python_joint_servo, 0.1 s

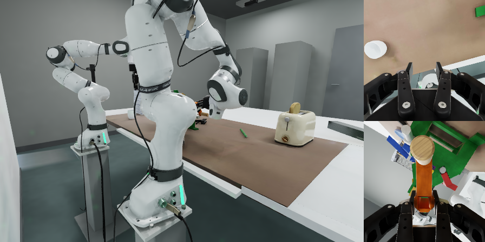R joints -7 -16 10 -157 93 104 9, 388 -146 190, 14 97 -20, -86 2 -50, 31. L joints -52 -61 23 -146 22 89 -17, 274 372 274, 3 2 -100, -30 -95 -2, 44. Camera -346 -914 327, 62 75 -22, 77 -64 0
right.servo_j([-0.123, -0.271, 0.166, -2.736, 1.625, 1.810, 0.162])
right.gripper.move(0.031)
left.servo_j([-0.899, -1.063, 0.409, -2.552, 0.384, 1.552, -0.295])
left.gripper.move(0.044)

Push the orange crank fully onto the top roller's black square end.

right.servo_j([-0.108, -0.257, 0.187, -2.713, 1.654, 1.841, 0.154])
right.gripper.move(0.000)
left.servo_j([-0.879, -1.060, 0.442, -2.536, 0.404, 1.538, -0.277])
left.gripper.move(0.045)
